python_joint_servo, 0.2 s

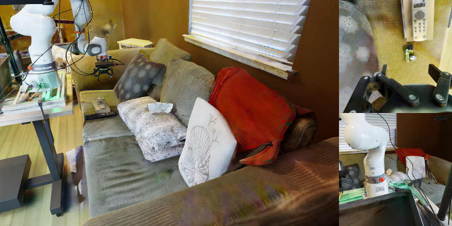R joints 46 44 0 -130 19 174 -60, 340 342 -200, -4 4 -100, -100 4 4, 88. Camera 194 -1394 424, 33 81 -48, 92 -38 0
arm.servo_j([0.810, 0.771, 0.004, -2.265, 0.338, 3.033, -1.053])
arm.gripper.move(0.088)

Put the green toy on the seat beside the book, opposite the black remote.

arm.servo_j([0.781, 0.727, 0.018, -2.297, 0.338, 2.987, -1.088])
